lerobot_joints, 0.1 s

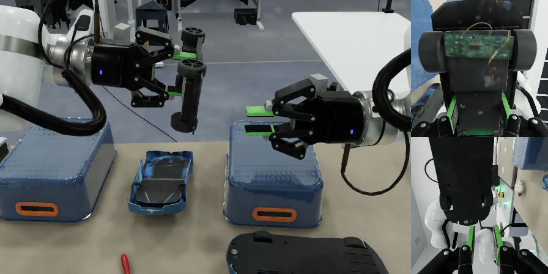R joints -15 5 25 -132 97 97 -44, 479 -65 258, 1 100 1, -1 1 -100, 30. L joints -17 14 6 -108 -89 101 34, 582 35 294, -2 -99 -15, -1 -15 99, 62. Camera -85 34 571, 86 -3 -52, -4 -100 0
{"right_j1.pos": -14.6, "right_j2.pos": 4.8, "right_j3.pos": 24.9, "right_j4.pos": -131.7, "right_j5.pos": 96.7, "right_j6.pos": 97.0, "right_j7.pos": -44.5, "right_grip.pos": 34, "left_j1.pos": -17.0, "left_j2.pos": 14.3, "left_j3.pos": 6.3, "left_j4.pos": -107.7, "left_j5.pos": -89.4, "left_j6.pos": 101.1, "left_j7.pos": 33.9, "left_grip.pos": 70}

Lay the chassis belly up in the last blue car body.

{"right_j1.pos": -14.7, "right_j2.pos": 4.7, "right_j3.pos": 24.9, "right_j4.pos": -131.8, "right_j5.pos": 96.7, "right_j6.pos": 97.0, "right_j7.pos": -44.5, "right_grip.pos": 33, "left_j1.pos": -16.9, "left_j2.pos": 14.6, "left_j3.pos": 5.1, "left_j4.pos": -108.7, "left_j5.pos": -93.5, "left_j6.pos": 100.5, "left_j7.pos": 35.9, "left_grip.pos": 24}
